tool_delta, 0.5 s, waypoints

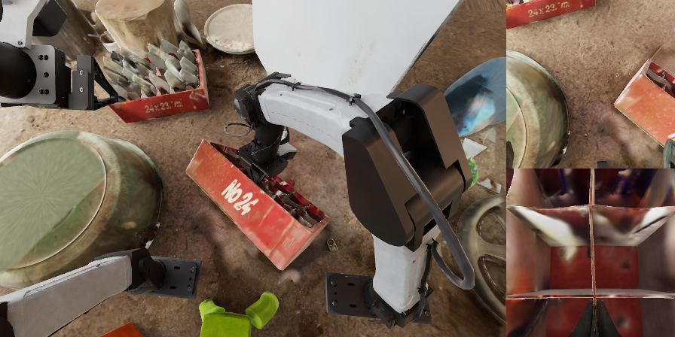R -11 526 186, -17 92 -36, 70 -14 -70, 2. L -280 255 236, 3 89 45, 100 0 -8, 98. Camera 789, -4 92 39, 100 4 0

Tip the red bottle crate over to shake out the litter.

R487452460498512445498 L500500500500500500501
